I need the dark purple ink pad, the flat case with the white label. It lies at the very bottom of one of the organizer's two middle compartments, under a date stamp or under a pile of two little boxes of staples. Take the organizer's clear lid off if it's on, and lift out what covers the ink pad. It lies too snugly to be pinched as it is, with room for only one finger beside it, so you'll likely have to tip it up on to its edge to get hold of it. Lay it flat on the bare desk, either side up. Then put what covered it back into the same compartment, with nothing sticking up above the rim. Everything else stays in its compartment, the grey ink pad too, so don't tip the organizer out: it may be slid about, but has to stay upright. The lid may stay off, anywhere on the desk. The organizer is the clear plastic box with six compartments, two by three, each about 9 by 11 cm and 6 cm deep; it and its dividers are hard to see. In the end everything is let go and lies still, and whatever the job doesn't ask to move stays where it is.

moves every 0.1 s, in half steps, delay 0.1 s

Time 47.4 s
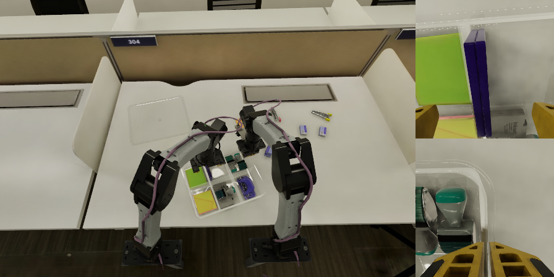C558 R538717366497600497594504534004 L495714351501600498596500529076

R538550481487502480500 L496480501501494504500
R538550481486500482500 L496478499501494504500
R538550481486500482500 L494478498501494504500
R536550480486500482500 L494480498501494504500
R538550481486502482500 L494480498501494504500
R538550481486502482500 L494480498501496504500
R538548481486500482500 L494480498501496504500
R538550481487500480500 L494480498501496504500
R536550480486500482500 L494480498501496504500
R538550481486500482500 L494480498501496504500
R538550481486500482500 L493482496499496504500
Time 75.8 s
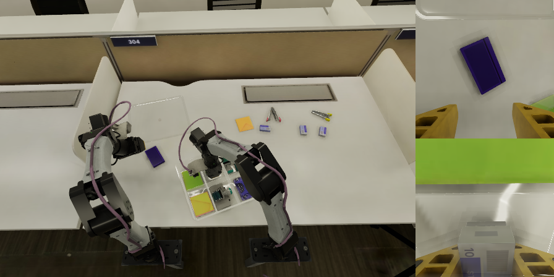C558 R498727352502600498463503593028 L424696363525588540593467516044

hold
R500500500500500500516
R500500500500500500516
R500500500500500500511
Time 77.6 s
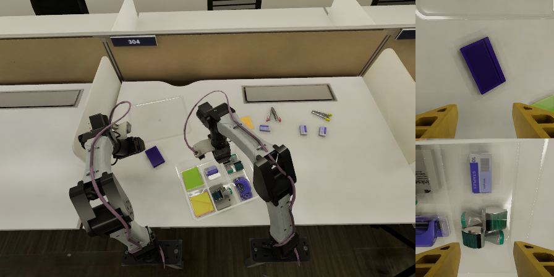C558 R506698356503600497464503593043 L424696363525588540593467516044

R502474492
R502474494
R502474494
R502474494
R502474494
R502474494
R502474494
R501474496
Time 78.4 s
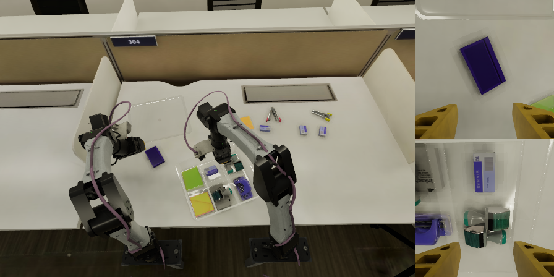C558 R506698356503600496464505593043 L424696363525588540593467516044

R501476498
R498482501
R498490501
R498494501
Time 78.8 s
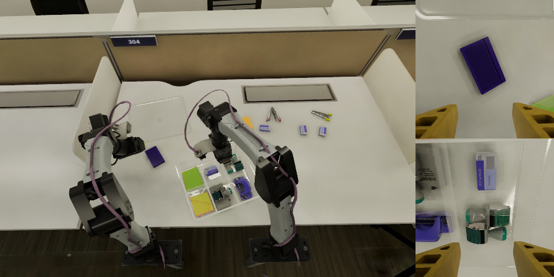C558 R507696355503600497463503593043 L424696363525588540593467516044

R498494501
R498494501
R498494501
R498494501
R498494501
R498494501
R498496501
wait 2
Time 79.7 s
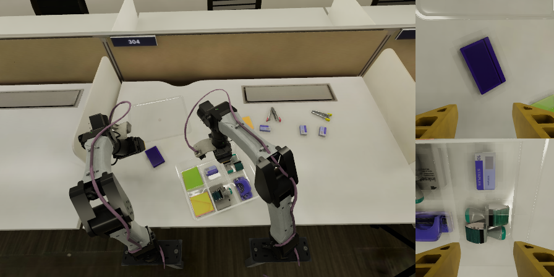C558 R506695355503600498463503593043 L424696363525588540593467516044

hold
hold
hold
hold
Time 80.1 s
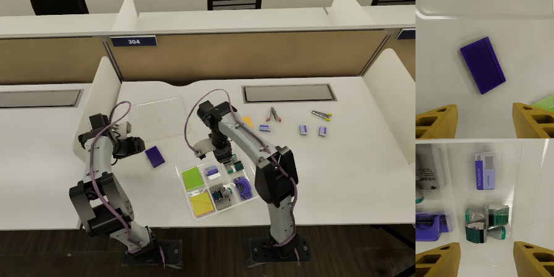C558 R506695355502600498463503593043 L424696363525588540593467516044

hold
hold
hold
hold
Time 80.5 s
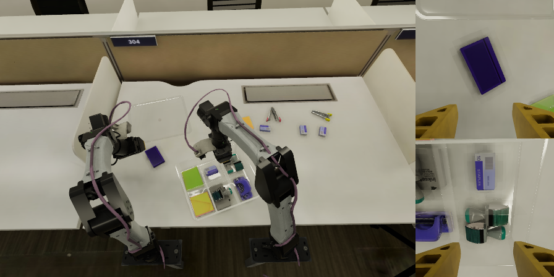C558 R506695355502600498463503593043 L424696363525588540593467516044

hold
hold
hold
hold
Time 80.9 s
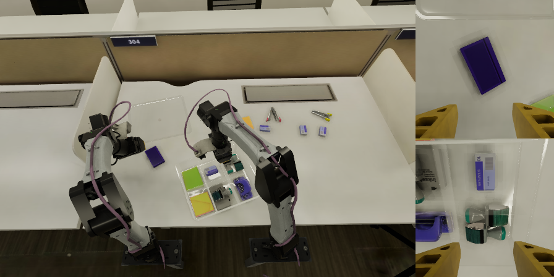C558 R506695355502600498463503593043 L424696363525588540593467516044

done
